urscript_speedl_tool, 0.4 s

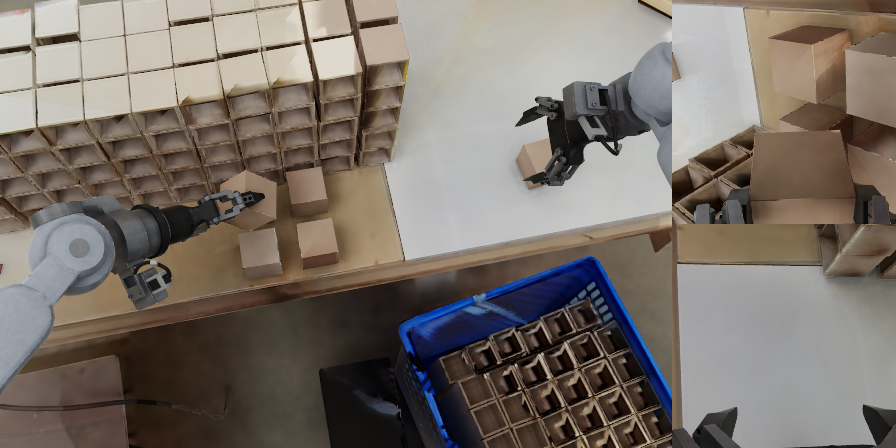R 284 980 502, -37 91 18, -10 -23 97, 85. L -132 976 415, 59 64 49, -71 70 -6, 60. Camera 1136, 0 93 37, 100 0 0

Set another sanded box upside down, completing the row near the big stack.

speedl(in_tool([-0.070, 0.012, 0.002, -0.02, -0.63, -0.24]), a=5) # right
rq_move(12) # right
speedl(in_tool([-0.047, 0.091, -0.025, -0.51, -0.07, 0.18]), a=5) # left
rq_move(130) # left
